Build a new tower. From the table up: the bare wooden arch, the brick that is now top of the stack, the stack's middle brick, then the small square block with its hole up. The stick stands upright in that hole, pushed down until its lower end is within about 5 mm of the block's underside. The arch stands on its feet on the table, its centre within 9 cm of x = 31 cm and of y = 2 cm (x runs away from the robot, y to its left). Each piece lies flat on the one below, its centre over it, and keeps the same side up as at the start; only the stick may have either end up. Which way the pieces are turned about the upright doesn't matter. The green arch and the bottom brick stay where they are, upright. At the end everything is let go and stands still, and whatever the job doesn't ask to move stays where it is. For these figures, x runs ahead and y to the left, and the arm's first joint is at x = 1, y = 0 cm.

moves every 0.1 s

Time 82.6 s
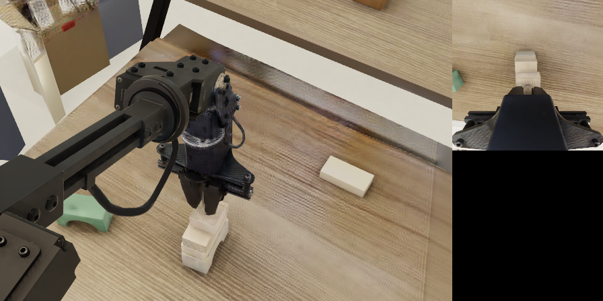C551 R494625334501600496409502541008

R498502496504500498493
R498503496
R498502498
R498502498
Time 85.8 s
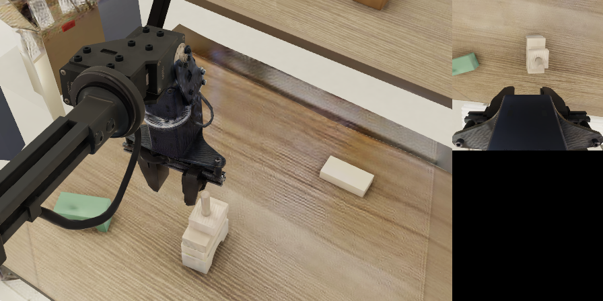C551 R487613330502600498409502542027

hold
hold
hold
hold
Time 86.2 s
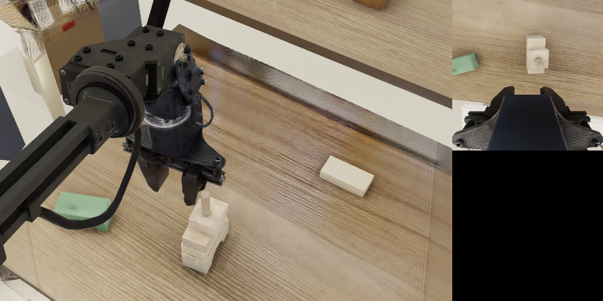C551 R487613330502600498409502542027

done
